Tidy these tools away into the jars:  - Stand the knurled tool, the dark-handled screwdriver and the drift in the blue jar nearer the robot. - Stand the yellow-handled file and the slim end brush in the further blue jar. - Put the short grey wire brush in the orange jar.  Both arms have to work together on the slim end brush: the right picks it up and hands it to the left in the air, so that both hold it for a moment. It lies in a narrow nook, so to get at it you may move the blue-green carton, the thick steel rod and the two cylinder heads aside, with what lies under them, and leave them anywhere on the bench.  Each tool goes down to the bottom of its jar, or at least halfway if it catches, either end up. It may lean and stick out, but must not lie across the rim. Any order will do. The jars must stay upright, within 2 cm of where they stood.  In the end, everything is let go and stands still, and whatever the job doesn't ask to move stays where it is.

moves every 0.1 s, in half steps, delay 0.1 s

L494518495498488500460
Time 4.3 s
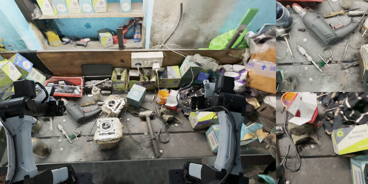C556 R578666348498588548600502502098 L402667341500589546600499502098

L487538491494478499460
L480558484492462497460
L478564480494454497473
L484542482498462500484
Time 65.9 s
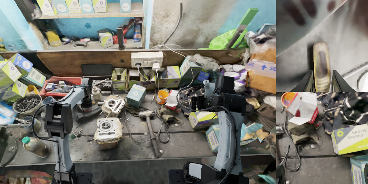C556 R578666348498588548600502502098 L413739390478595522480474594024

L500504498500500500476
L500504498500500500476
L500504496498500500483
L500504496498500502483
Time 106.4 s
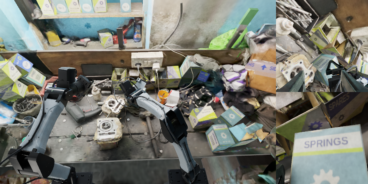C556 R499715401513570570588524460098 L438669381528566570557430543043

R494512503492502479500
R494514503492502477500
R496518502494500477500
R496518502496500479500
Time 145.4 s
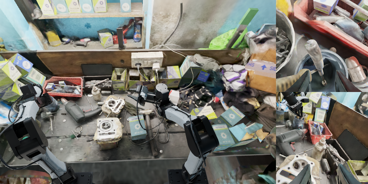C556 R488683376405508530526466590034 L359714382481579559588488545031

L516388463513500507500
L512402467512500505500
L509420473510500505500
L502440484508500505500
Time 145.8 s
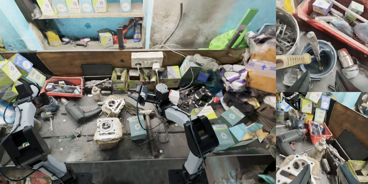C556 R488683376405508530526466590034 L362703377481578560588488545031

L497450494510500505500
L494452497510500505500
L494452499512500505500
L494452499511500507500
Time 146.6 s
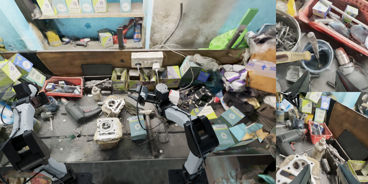C556 R488683376405508530526466590034 L363698375480576562589488545031

L498492500
L498496500
hold
hold
hold
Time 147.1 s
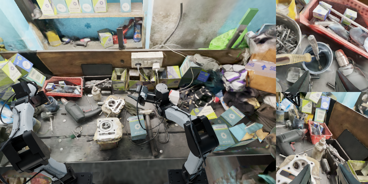C556 R488683376405508530526466590034 L362697376479576562589488545031

hold
hold
hold
hold
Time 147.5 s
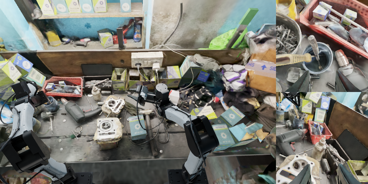C556 R488683376405508530526466590034 L362696375479576562589488545031

hold
hold
hold
hold
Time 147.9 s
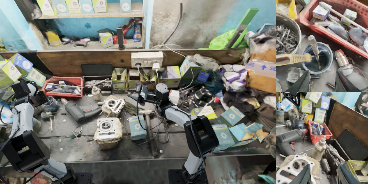C556 R488683376405508530526466590034 L362696376479576562589487545031

hold
hold
hold
hold
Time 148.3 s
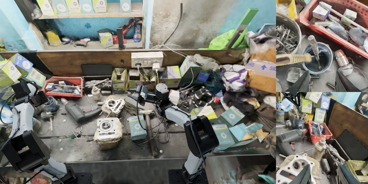C556 R488683376405508530526466590034 L362696376479576562589487545031

done
